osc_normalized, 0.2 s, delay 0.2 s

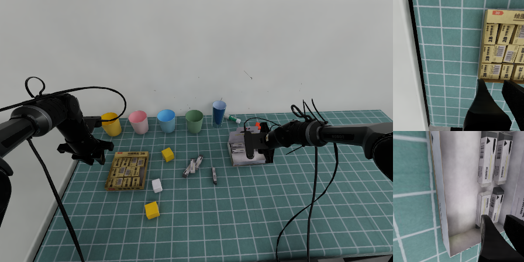R 435 -210 47, 47 3 -88, 88 4 47, 24. L 336 352 122, 0 1 -100, 4 -100 -1, 28. Camera 25 49 603, 66 -3 -75, -3 -100 1

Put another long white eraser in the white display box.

[-0.026, 0.114, 0.012, 0.067, 0.051, -0.196, 0.54, 0.000, 0.000, 0.000, 0.000, 0.000, 0.000, 0.45]
